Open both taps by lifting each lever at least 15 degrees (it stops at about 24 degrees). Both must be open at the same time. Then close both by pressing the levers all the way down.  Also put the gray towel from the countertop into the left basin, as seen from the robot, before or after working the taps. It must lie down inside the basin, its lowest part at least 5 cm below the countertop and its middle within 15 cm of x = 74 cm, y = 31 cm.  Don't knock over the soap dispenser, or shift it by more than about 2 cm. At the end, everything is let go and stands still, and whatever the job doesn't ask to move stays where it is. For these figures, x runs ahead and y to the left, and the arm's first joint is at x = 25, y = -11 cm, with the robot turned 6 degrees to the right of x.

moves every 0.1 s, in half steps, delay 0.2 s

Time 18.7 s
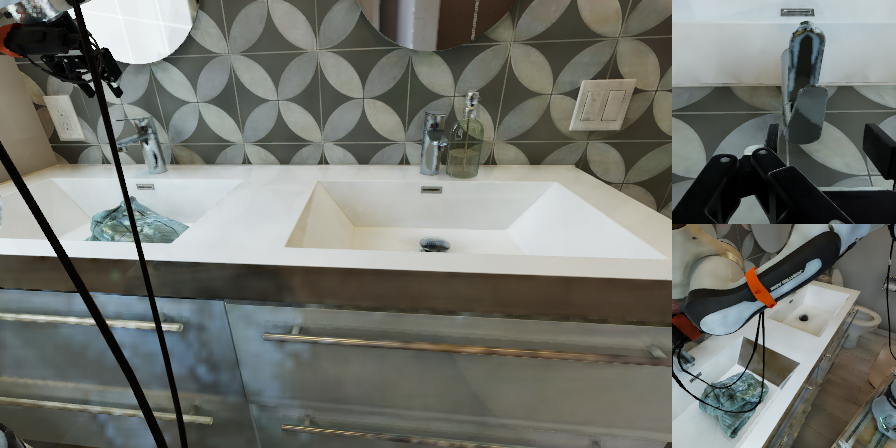C526 R369512451505586551401499511061e421437314

R504500493
R504500493
R503500495
R500500496
R500500496
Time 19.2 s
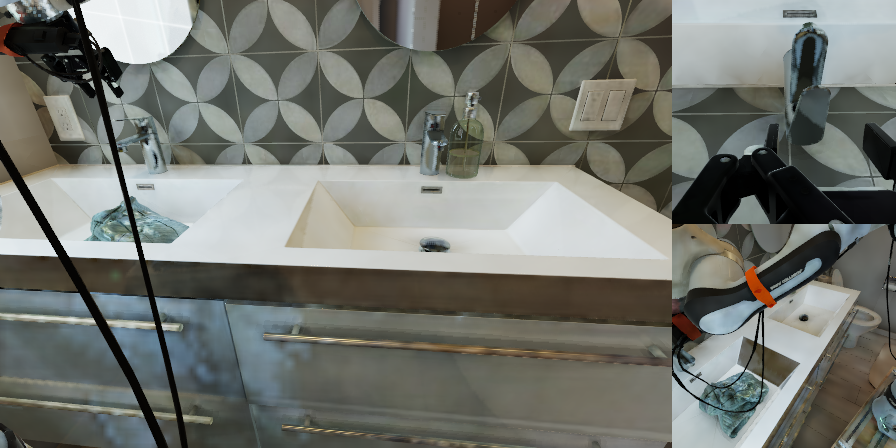C526 R369512451506586550401500511061e421437314

R497500496
R497500496
R497500496
hold
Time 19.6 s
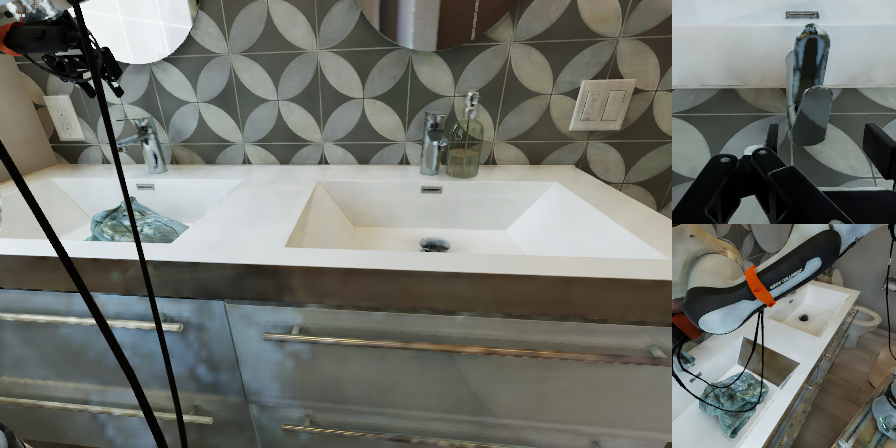C526 R370512450506586550401500512061e420438314

R497514505
R498528513
R498556530
R499580547
R498586557
R498582564
R496564558506498501500
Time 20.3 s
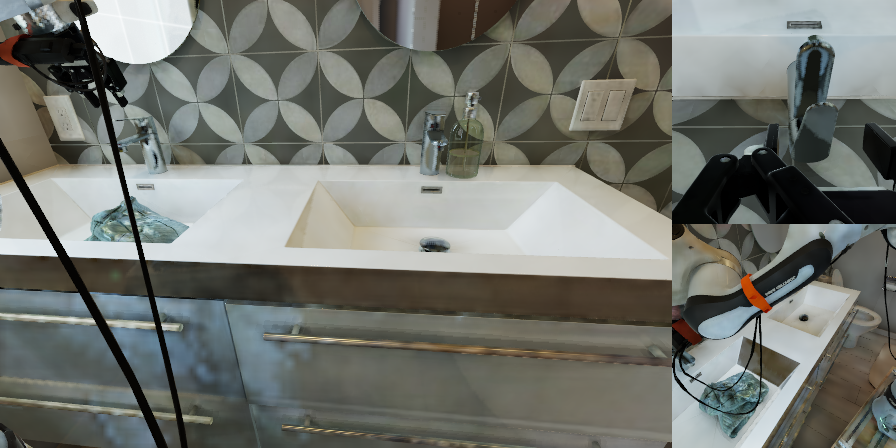C526 R370520452507588547401501512061e420440318

R494544548508498502500
R493522537509498500460
R493506528509500500460
R495496520509500500460
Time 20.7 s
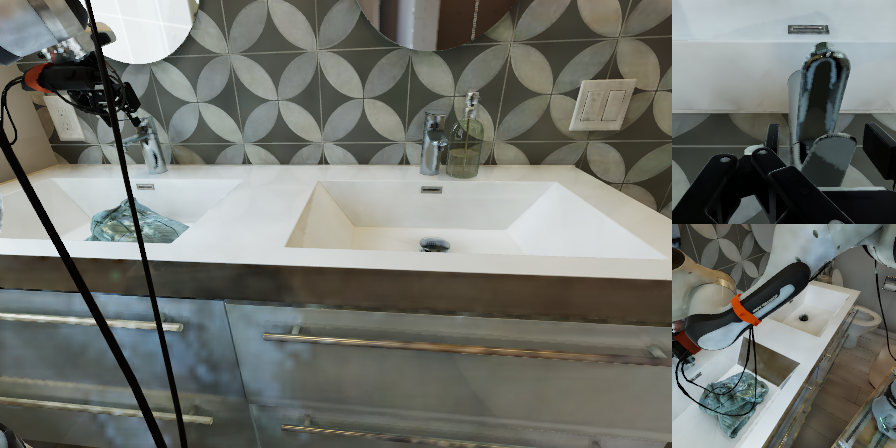C526 R371530457506588546401501512059e419444325

R496494516508500502460
R499496515508500502461
R504498515506500501469
R505488522506500501469
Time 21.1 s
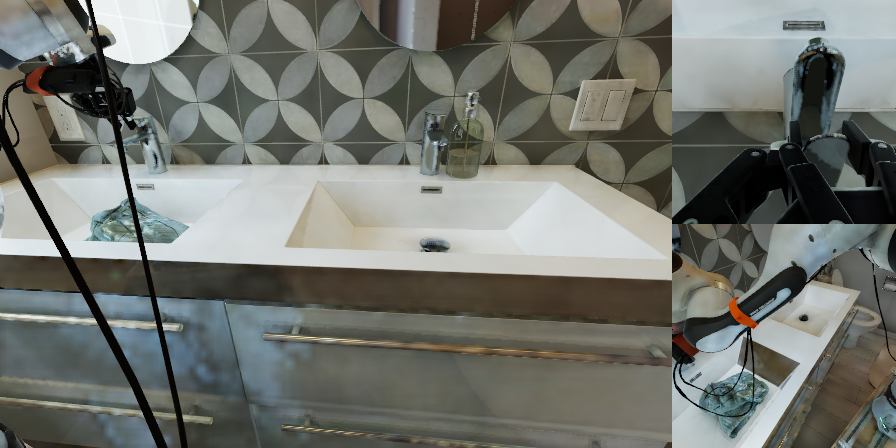C526 R369531459506588547401501511032e418446326

R505478529506500501469
R506464537506500501490
R508450546506500501490
R508438555508500502490
R508432560508498502490
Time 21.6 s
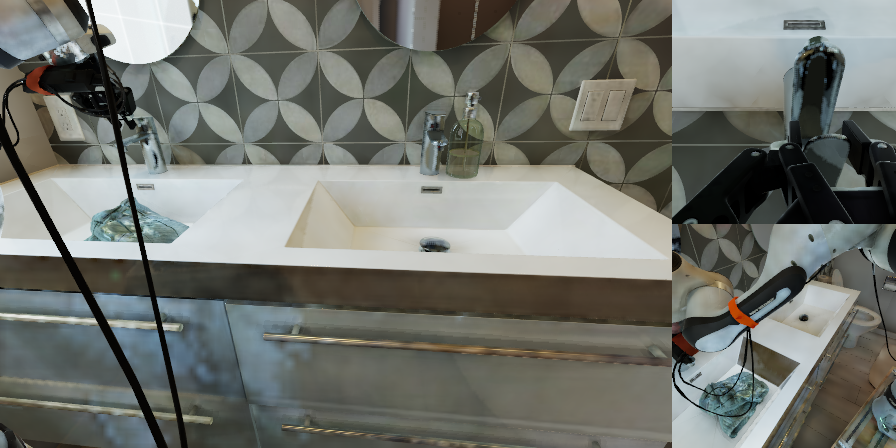C526 R369530459507588547401501512032e418446326

R508436555506496501490
R508440551506496501490
R506450541506496501490
R506454538506496501490
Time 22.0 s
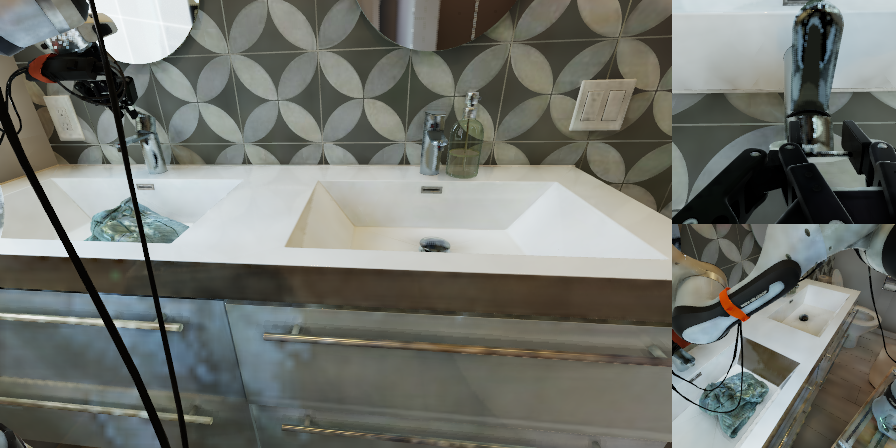C526 R370525463507588547401501513032e418447328

R506454538508496502490
R506454538511496501490
R506454538511496501490
R506454538511496501490
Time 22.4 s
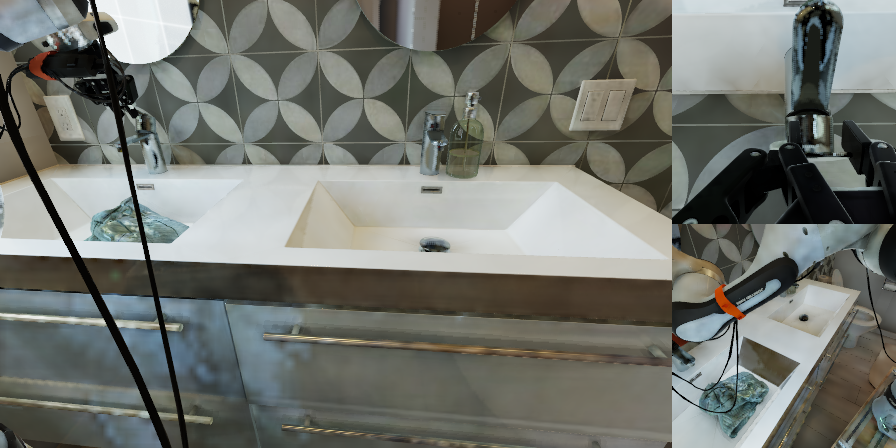C526 R370525463507589545401502513032e418448328

R506454538511496501490
R506454538511496501490
R505466529511496501529
R504480520511496501529
R503466508511496501529
R502462492509496500521
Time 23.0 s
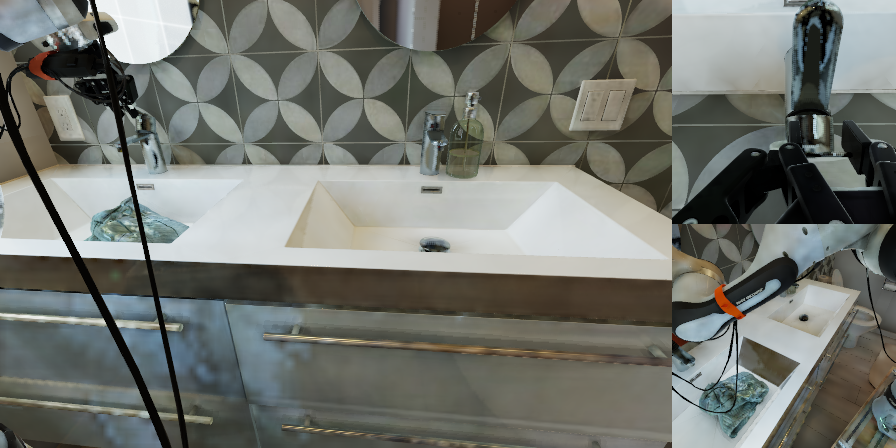C526 R370524464507589546401501513036e418448328

R506440465509496500512
R511418441507496499500
R544424430504496500500
R578438425
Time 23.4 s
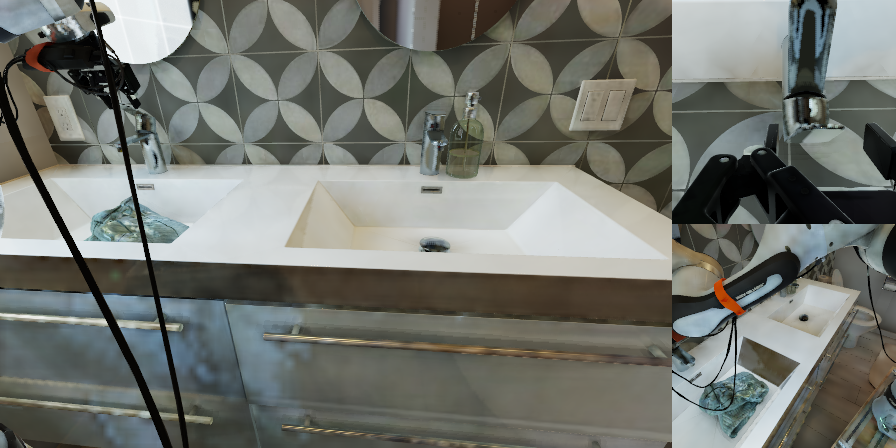C526 R369519464507587548401500513061e418446326

R629466430
R669488439
R689500448
R694506451504496500500
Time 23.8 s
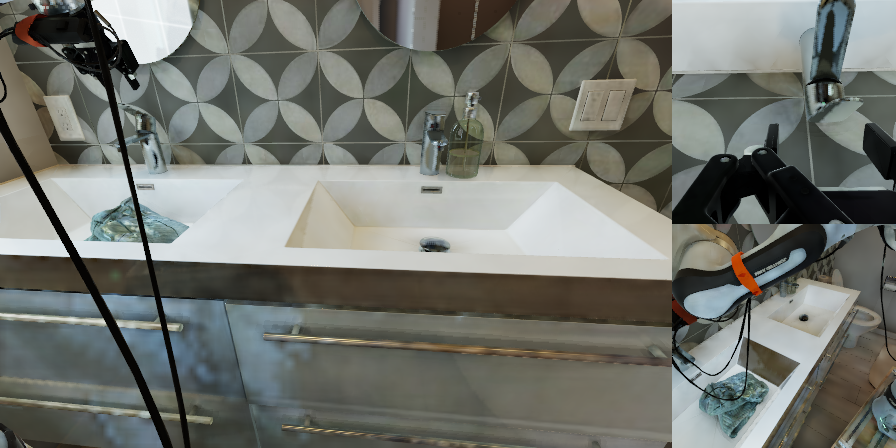C526 R379509457507587549401501513061e422439317

R690504449504494500500
R684502448504494500500
R681500449506494501500
R680498451506496501500
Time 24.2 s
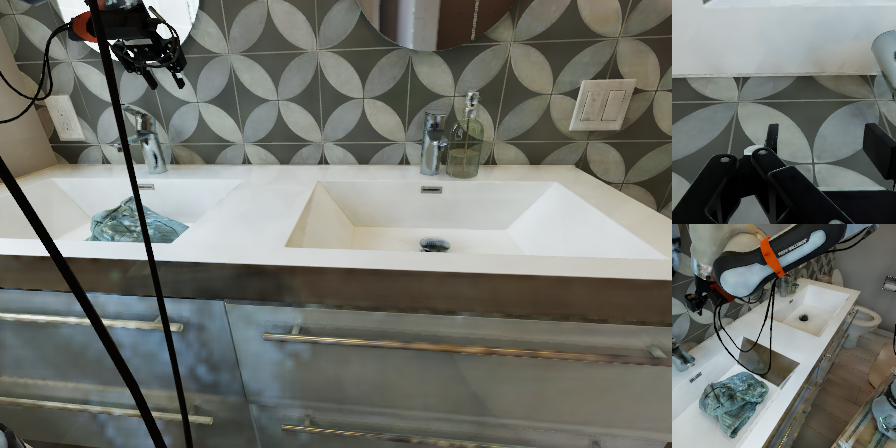C526 R408509453507588547401501513061e428434308

R680498453506496501500
R679496455507496499500
R680496457507496499500
R679496459507496499500
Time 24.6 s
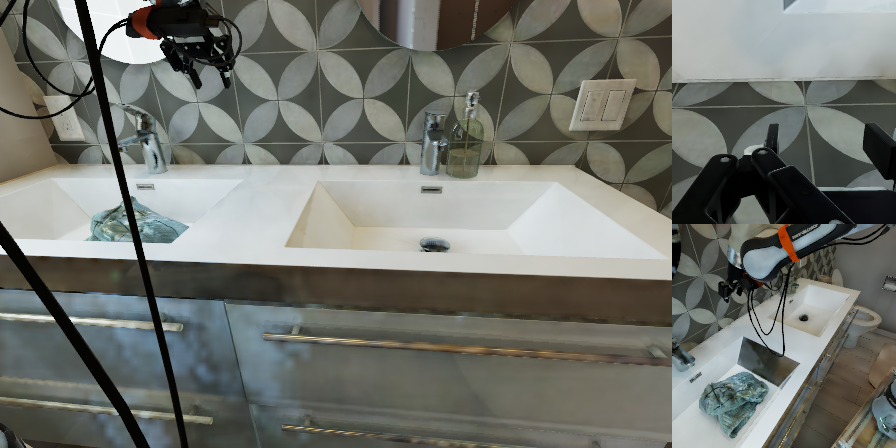C526 R435510448506588547401500513061e433431302

R680496462508496497500
R681496464508496497500
R682498465506498496500
R681498467506498496500
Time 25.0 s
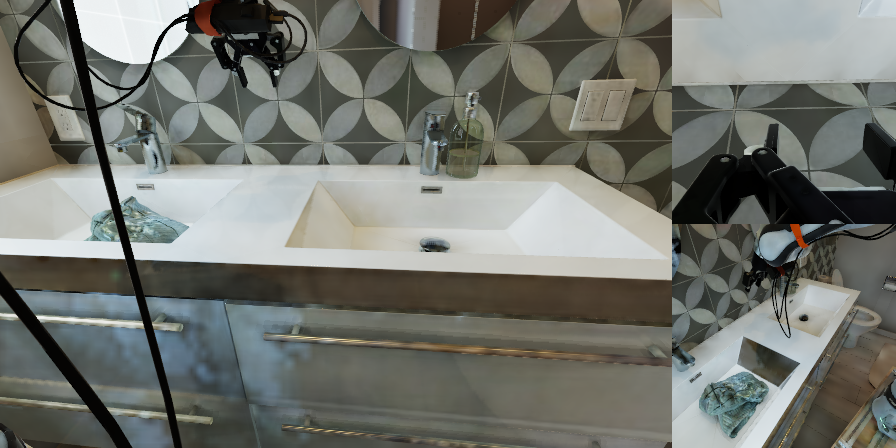C526 R462510443505588547401499512061e436430299

R684498471506498496500
R683500477
R686502481
R689502484
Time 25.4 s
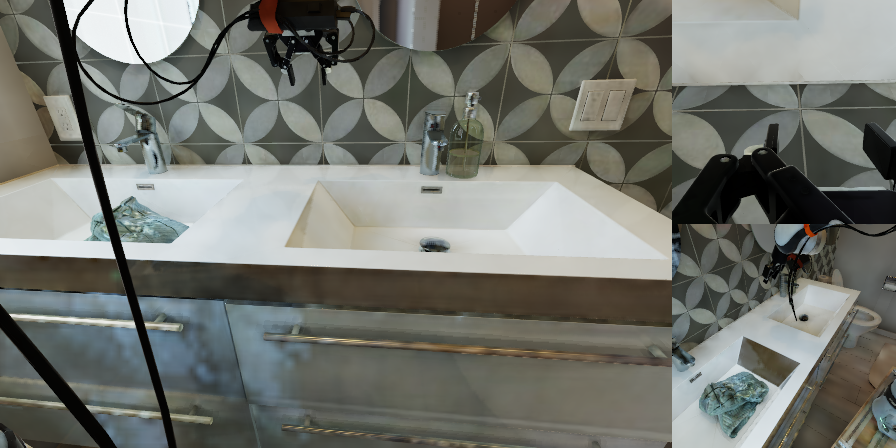C526 R489509437506587549401500512061e441431299

R692504486
R693506489
R695512489
R694518491
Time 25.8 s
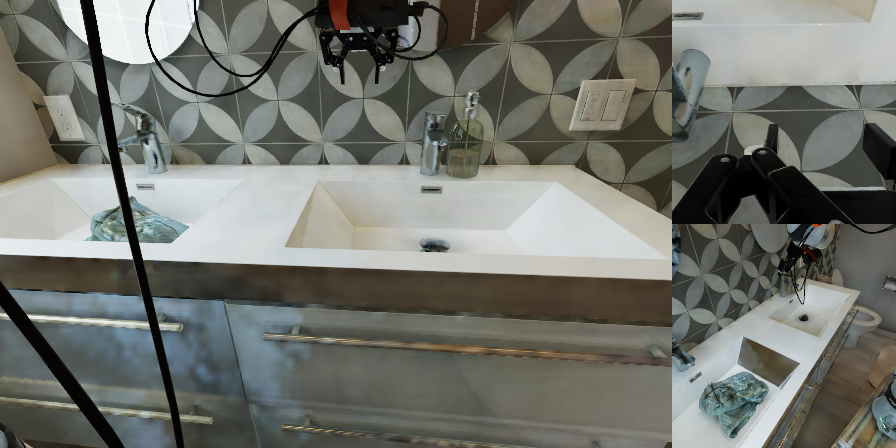C526 R515509432506587549401499512061e447433303

R676522496
R659524499
R621518504
R591512505
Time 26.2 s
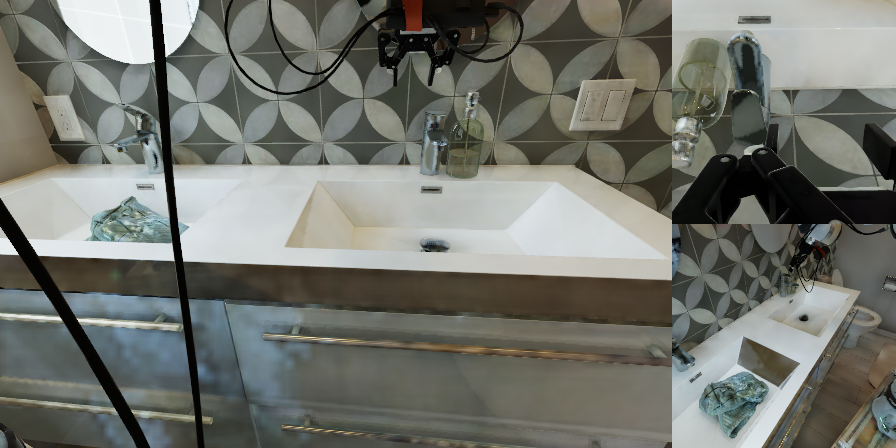C526 R540511429505587549401499512061e456439310

R559506507
R538500505
R529498501
R524498496
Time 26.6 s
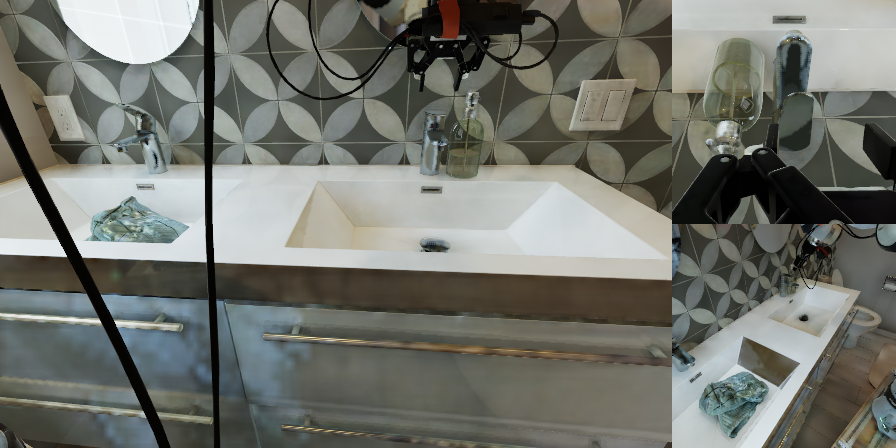C526 R551513430505587549401500511061e463444315

R523500494
R521502493
R521502493
R521502493
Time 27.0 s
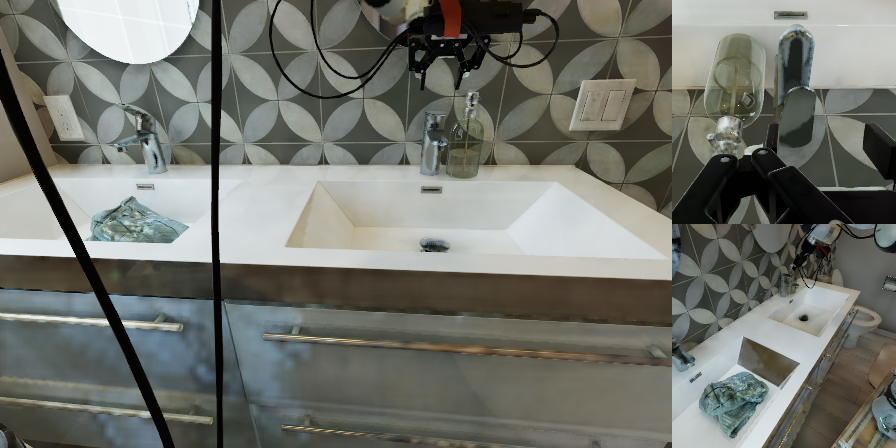C526 R552513431505587549401500511061e463445315

R521502493
R521502493
R521502493
R521504493
R518502495
R510502498
R504500500
hold
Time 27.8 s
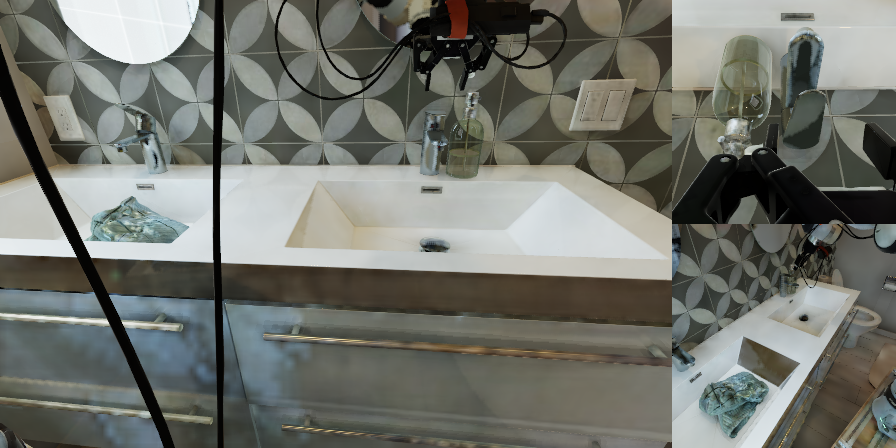C526 R554513429506587550401500511061e464445315

hold
R503512508
R504526515
R505552531
R506574546
R509578554
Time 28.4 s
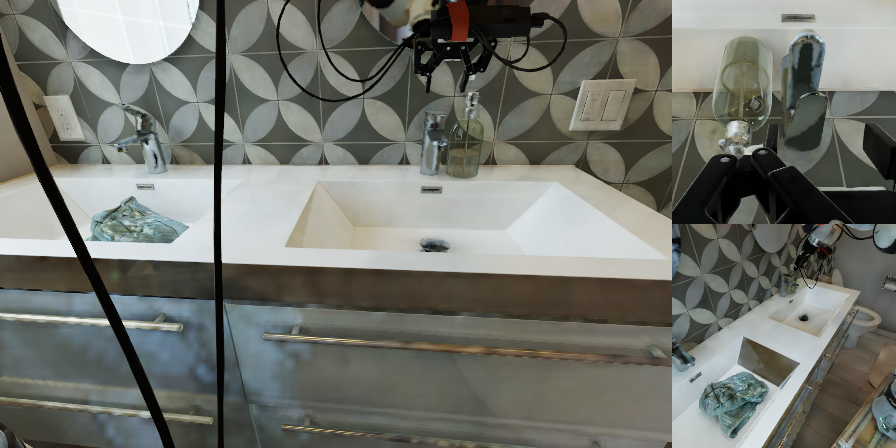C526 R554515430505587550401499511061e465446316

R513576555
R512558548
R512540539
R510518529503502495460
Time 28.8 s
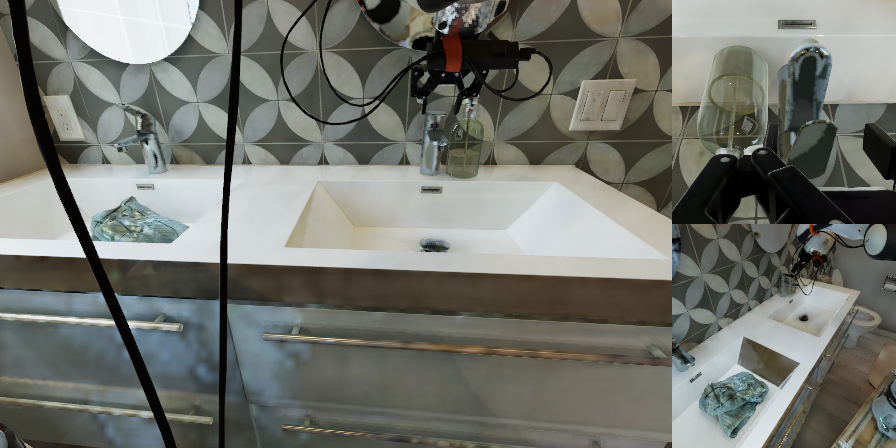C526 R554526435504587549401498511061e468451321

R507504521503502495460
R505496516504502496460
R504494511504502496460
R504496511502502496461
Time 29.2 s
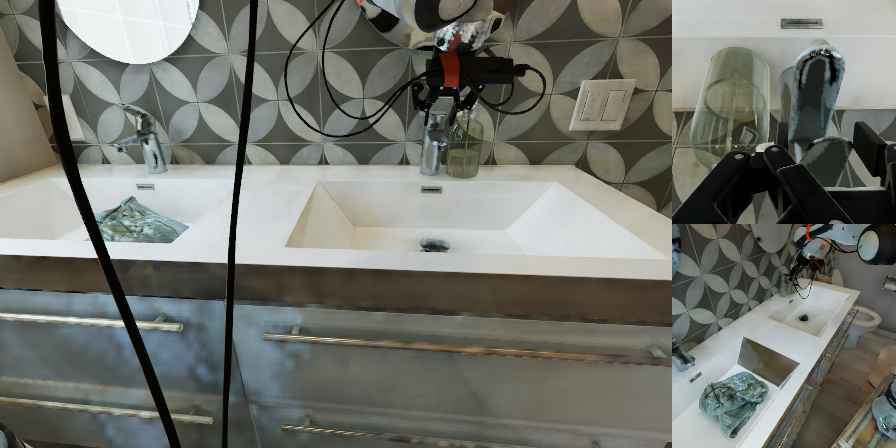C526 R555531438504587549401499510044e469454323

R505498509503502495468
R505486516503502495468
R506476523503502495468
R508462533
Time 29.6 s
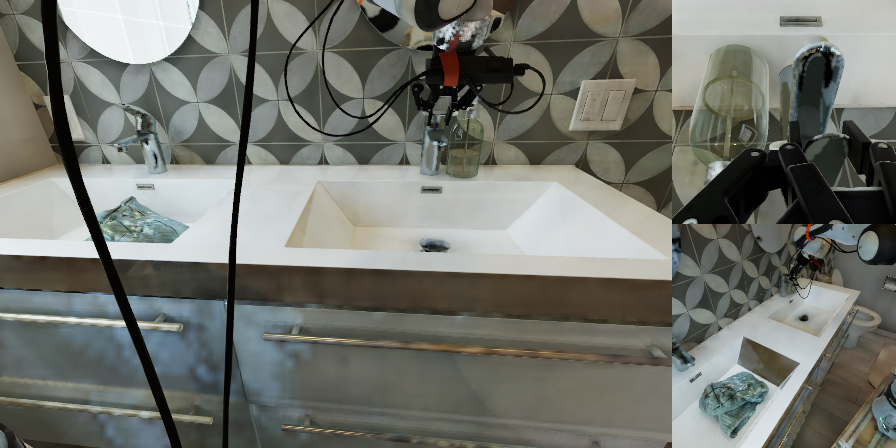C526 R555531438504587549401498510032e469454324

R509450540
R509438549503502495490
R511430555503502495490
R511432555502502492490
R510436552502502492490
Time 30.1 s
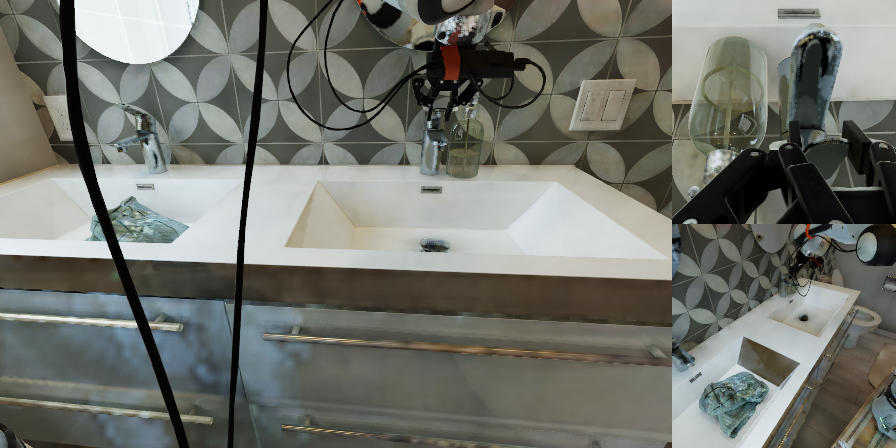C526 R555528440502587549401497510033e470455324

R508446542502502492490
R507452535502502492490
R507456530504502491490
R507456530504504491490
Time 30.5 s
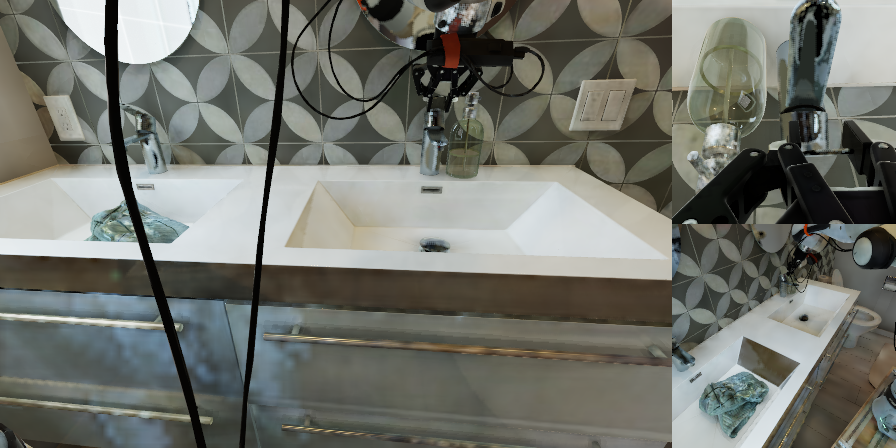C526 R555524443502588548401496510033e471458326

R507456530504504491490
R507456530504504491490
R507456530504504491490
R507456530504504491490
R507470521504504491490
R506484510504504491490
R504504497504504491490
R502522483504504491490
R503534477504504491490
R501546471504504491490
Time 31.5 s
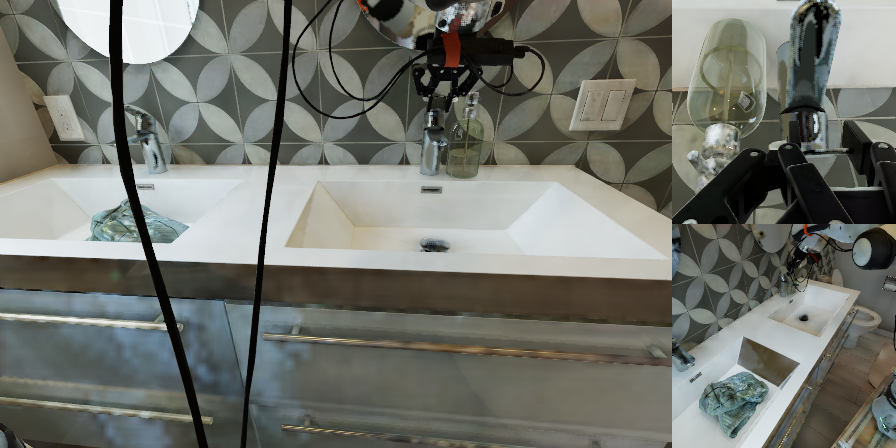C526 R555524443502588548401496510033e471458326

R501554467502502492490
R500562464499502493490
R500566464498502495490
R500568464
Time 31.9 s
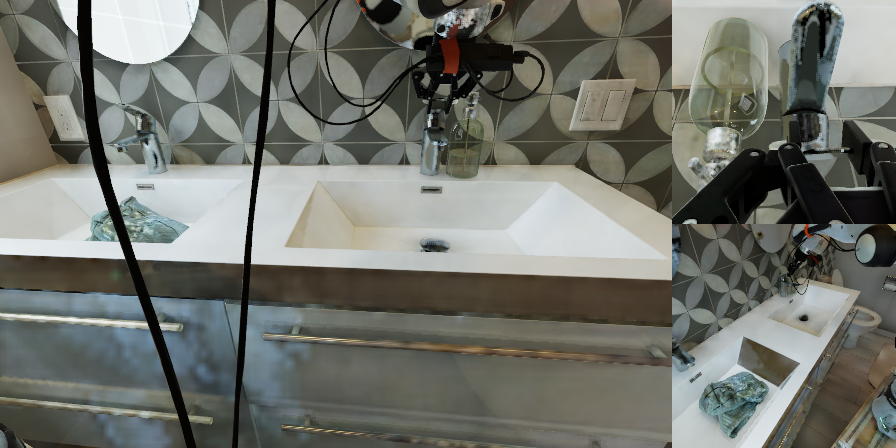C526 R555525442504586551401498510033e470456325

R499568466
R501566467
R501564471
R502558474
